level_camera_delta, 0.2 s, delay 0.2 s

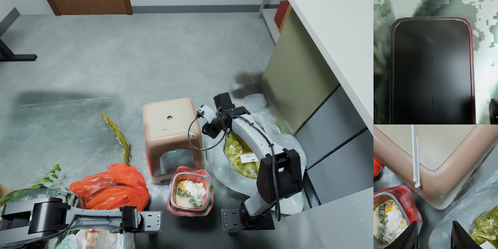R 85 746 463, -41 87 30, 62 2 78, 31. L -666 926 37, -48 88 7, 6 -5 100, 98. Camera 1297, 0 84 55, 100 0 0

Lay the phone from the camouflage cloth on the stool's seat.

R459487515503498501499 L500500500500500500501
